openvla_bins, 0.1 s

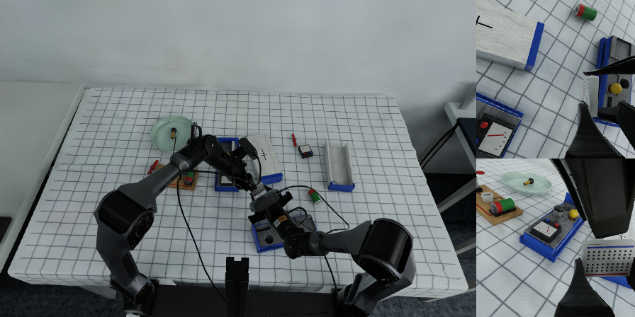R 68 109 916, -39 -52 76, 85 -53 8, 44. L 36 75 882, 56 49 67, 41 53 -74, 32. Camera 928, 1 -56 -83

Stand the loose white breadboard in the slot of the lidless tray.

128 128 128 128 128 128 93 128 128 128 128 128 128 78
